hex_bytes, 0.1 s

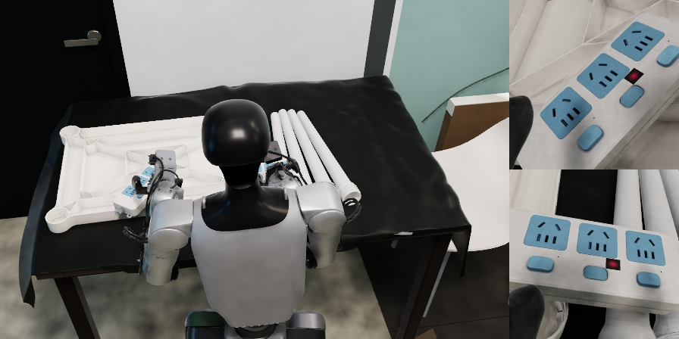R 47 891 1001, -7 48 88, 91 -33 25, 70. L -261 894 968, -42 45 79, 90 31 31, 70. Camera 1019, 0 66 75, 100 1 0

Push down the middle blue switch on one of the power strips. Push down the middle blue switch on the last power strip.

7FE7FC7FC80080080000080080080080080080001A
